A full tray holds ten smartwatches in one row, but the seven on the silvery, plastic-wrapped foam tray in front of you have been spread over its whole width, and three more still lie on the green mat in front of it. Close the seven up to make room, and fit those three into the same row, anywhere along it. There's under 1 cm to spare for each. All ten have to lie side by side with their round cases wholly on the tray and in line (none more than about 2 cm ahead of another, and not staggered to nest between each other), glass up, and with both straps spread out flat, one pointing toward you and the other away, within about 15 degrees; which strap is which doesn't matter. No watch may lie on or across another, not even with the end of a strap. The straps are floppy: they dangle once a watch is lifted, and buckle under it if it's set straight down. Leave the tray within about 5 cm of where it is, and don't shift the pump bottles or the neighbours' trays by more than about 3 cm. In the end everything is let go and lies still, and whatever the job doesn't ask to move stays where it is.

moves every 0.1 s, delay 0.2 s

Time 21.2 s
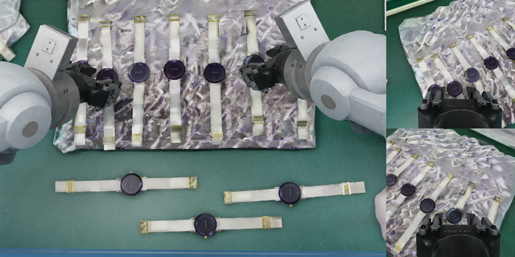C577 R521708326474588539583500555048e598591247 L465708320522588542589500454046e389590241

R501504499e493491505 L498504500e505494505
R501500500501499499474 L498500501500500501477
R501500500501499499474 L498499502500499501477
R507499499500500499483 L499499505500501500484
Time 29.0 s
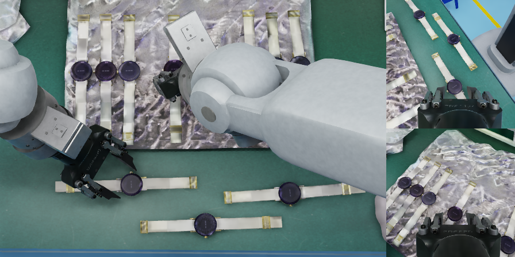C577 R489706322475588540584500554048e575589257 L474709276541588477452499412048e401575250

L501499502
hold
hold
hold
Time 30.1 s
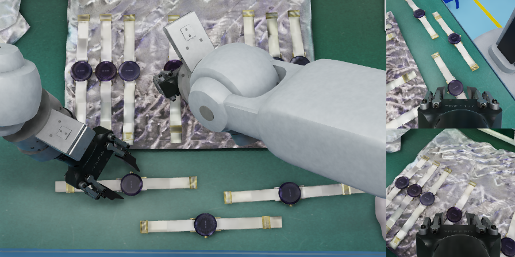C577 R489708323475588540584500554048e574590257 L475712275542588477452500412048e401577250

R500503500 L501502500
R499500500500501500474e502505499 L501500500501500500475
R499500501500501500475e503505499 L501500500501500500475
R507499501499500501483 L501492499500500500483
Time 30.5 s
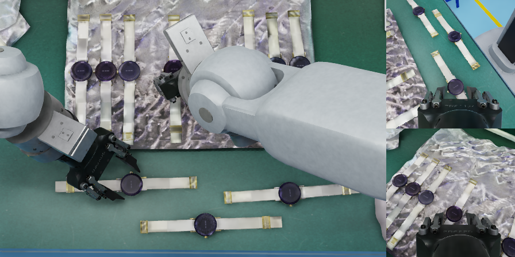C577 R489710323475588540584499554044e574592257 L475714276542588477452500412044e402578250

R516498501500500500488 L500484500500500500488
R527498503500500499488 L501473500500500500488
R529499502500500500488 L502466499500500500488
R531498503 L503477499e489492492
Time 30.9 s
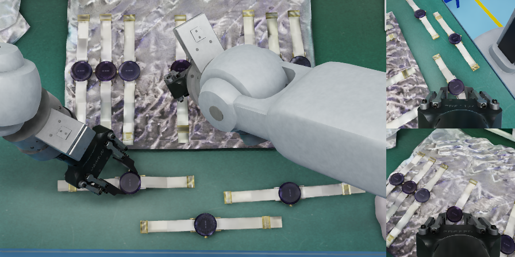C577 R493710323475588539584500554035e577592256 L474710276541588478452500412036e401576250

R530499502 L502493498e493502496
R525498502 L501501496
R522498502 L501500498
R514499502
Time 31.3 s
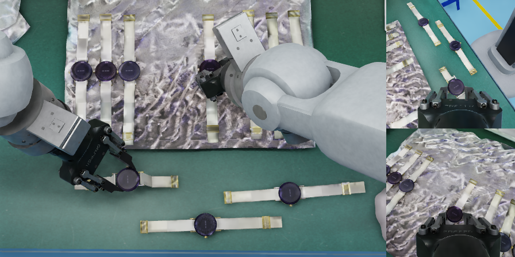C577 R505710323475588539584500554035e585590254 L475702276541588478452501412036e397572247

R509501501
R504500501
R502499501
hold
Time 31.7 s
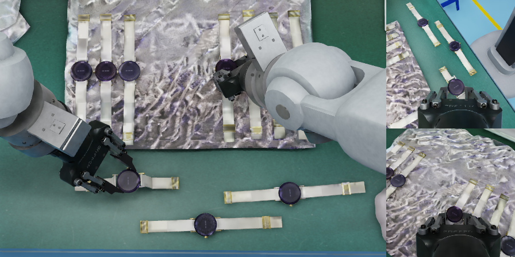C577 R510711324475588539584500554035e588589252 L475702276541588478452500412036e397572247

hold
hold
hold
hold
hold
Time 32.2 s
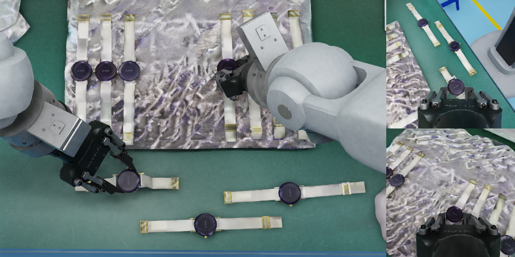C577 R511710324475588539584500553035e588589252 L475702276541588478452500412036e397572247

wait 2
R500500500500499500514 L500494500
R500499500500499500505 L500489500
R500495500 L501482501500494499490
R500491500 L502478502501487499490
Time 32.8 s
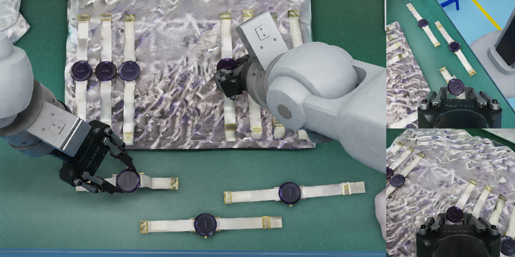C577 R511710324475588539584500554040e589589252 L475701276541588478452500412036e396571247

R500485500 L503475502502481498490
R499482500 L506474501503477497490e466498471
R506474498501499501508e511479496 L506476501502476497490e466503469
R513468495502499501508e520474491 L510476501502477496490
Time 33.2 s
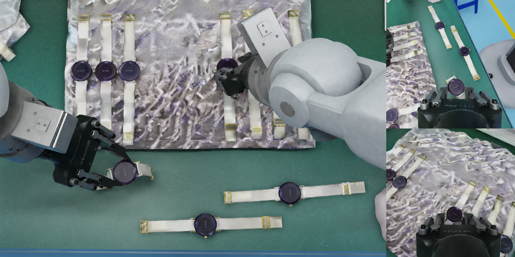C577 R511706324475588539584500554040e591586251 L475692278546588490474503404036e389567240

R531463488503499501506 L511476506503477496490
R541462480503499502500 L510478507503476497490
R549466476503499503500 L511482511503476497490
R549469474503498503500 L512485513503477497490
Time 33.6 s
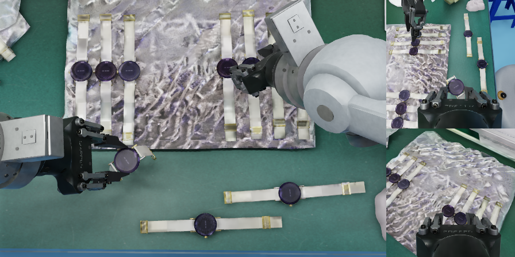C577 R519693320473587542584499555047e601577245 L477684282549586512512507401036e378568230

R552473472503499503500 L511491515502477497490
R552474473503499503500 L511494518502476497490
R544480477 L509500520503476497490
R536484482501500502500e528502455 L509502520503477497490e514509518
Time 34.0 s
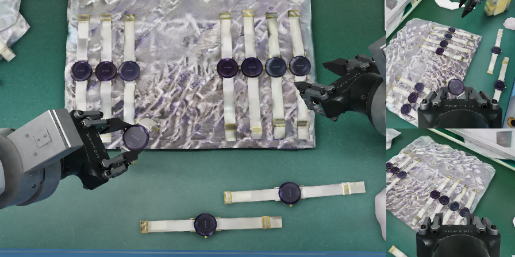C577 R541681310469583546583500557048e620569226 L480679289544584533548510413036e376572228

R517491490e515502475 L507504520502476497490e518509521
R505497497 L505505521503476498490
R497498499 L503506520502480498490
L502506521502484498490
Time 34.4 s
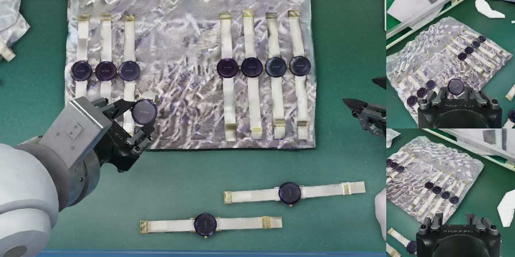C577 R553676304468582547583500556048e630569211 L483680298531581551577510437036e381578235

L499516529507492499490
Re497492504 L499528532510498500490
Re496490504 L494525541509499501490e510527506
L494515549509499502490e510524505
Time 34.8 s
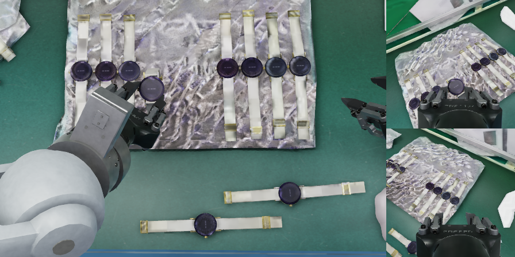C577 R552675304467582547583501556048e630568211 L484684308524575562587512452036e388584241

L493509558509498501490
L495512557508499500490
L492516551506499500490
L492521542503499501490e515522505
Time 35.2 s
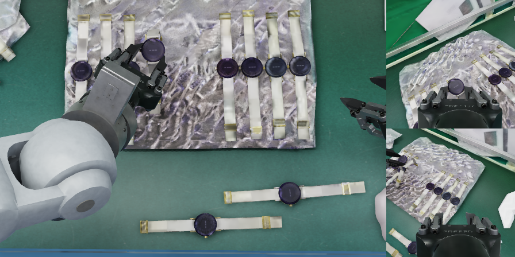C577 R552675304467582547582500557048e629566212 L484691327523567570587519454036e393593244

Re496491504 L494515518498499501490e506515501
Re496491504 L496505498493498499490
L500501482487499499490
L501504472483500499490
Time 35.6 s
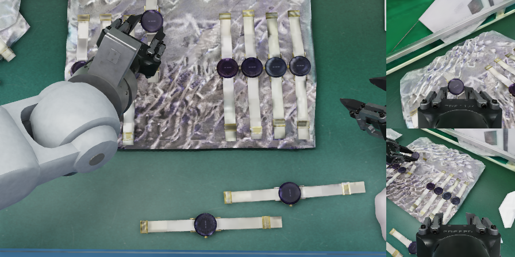C577 R552675304467582547582501557048e629565213 L482697339522567571587520454036e398598246

L504505469481501498490
L503505471480500498490
L502507475481499498490
Re497493503 L502508479483499499490
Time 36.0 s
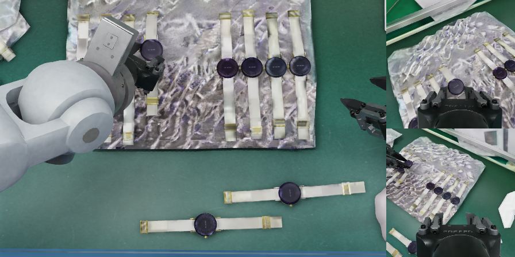C577 R552675304467582547582500557048e628564213 L483700326523584550587506451036e397595246

Re496493503 L501508484487500499490
L501505489491500499490e510485509
L499504504497499500490e512483510
L497503519503500501490
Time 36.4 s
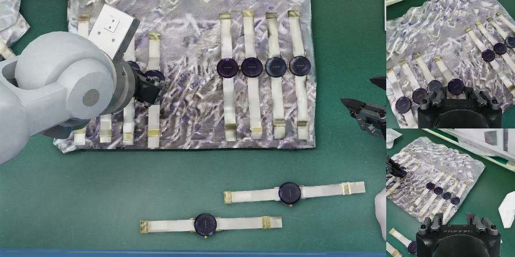C577 R552675304467582547582500557048e628563214 L483704316524593529587493451036e399593248

L496506522506500501490
L496507521507499501490
L499510509507500500490e506497503
L499512501507500500490e503496502
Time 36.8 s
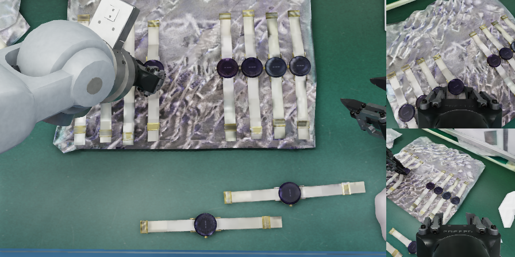C577 R552675304467582547582501557048e628563214 L483706322523592533587495451036e402589250

L499510496504500501490
Re497495503 L502507497503501500490
Re497495502 L502503499
L500502498
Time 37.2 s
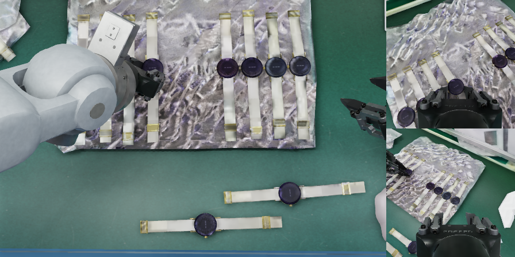C577 R552675304467582547582501557048e628562214 L483709323523589540587500451036e403589251

hold
hold
hold
L500500500500500500514
L500499500500500500505
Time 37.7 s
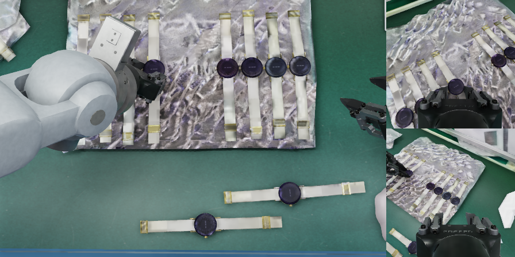C577 R552675304467582547582501557048e627561214 L483710323523588541587500451036e403590250

L500495500
L500491500
L501485501
L502481501e499484501
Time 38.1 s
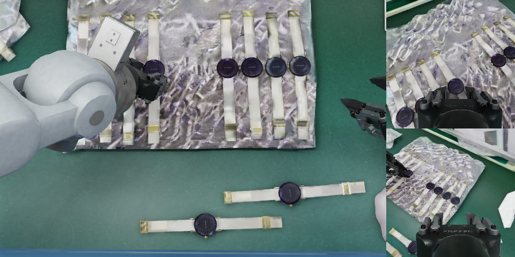C577 R552675304467582547582500557048e627561214 L483709323523588541587500451041e403589250

L506479490500506499508e494480498
L509481479501513499508
L511488466500520499506
L514490461500524498500
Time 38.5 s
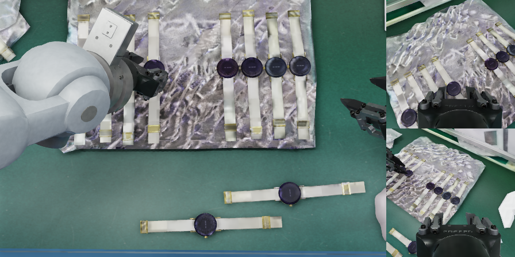C577 R552675304467582547582500557048e627561214 L484701321527588540584500445044e401583250

L514493460500525498500
L514496460500525498500
L514498460500525498500
L514500461500525498500
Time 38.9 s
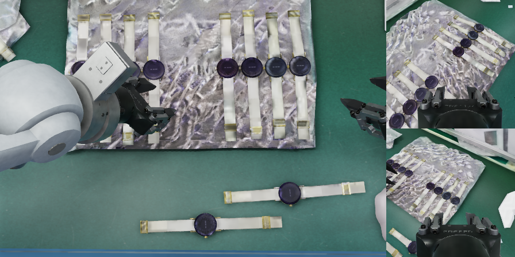C577 R552675304467582547582501557048e627561214 L489698305541586529560498420048e395577246

L513502461501525497500
L513504462501525497500
L513507461500525498500
L514508463500525498500e507507505
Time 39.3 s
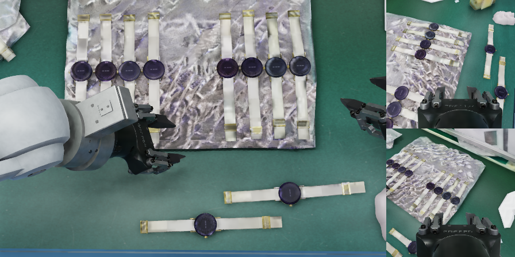C577 R552675304467582547582501557048e627561214 L495698288553584512525498403048e395575246

L512512466501524498500e508512506
L513514467501524498500
L512515470501525498500
L509517475501525498500
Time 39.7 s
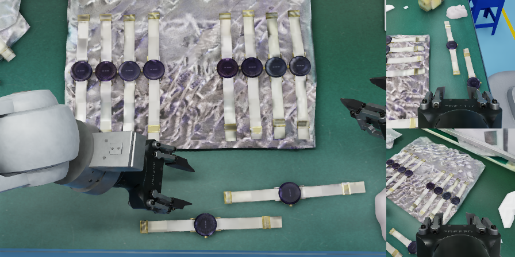C577 R552675304467582547582501557048e627561214 L500702272556582491487498401048e399577248

L504516484501520499500e516515509
L503513492501515499500e513515506
L503506499500507499500
L503501503
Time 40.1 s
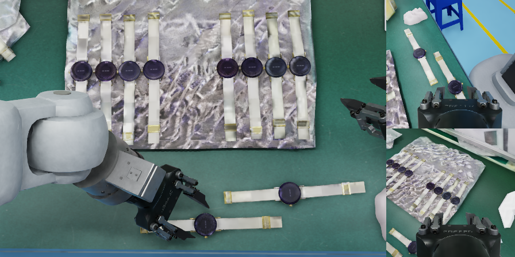C577 R552675304467582547582501557048e627561214 L502708261552581473455500411048e406581252

L502499504
L502499502
L502499501
L502499501
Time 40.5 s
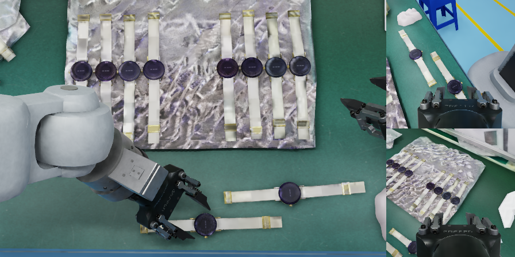C577 R552675304467582547582501557048e627561214 L503709261551581471452500413048e408582253

hold
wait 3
L502506499
L505512497
L504512497
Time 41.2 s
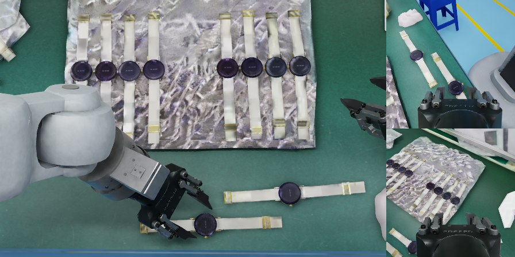C577 R552675304467582547582501557048e627561214 L503709261552581472452500412048e408583253

L501509499
L499505502
L499503500
L499501500500500500475
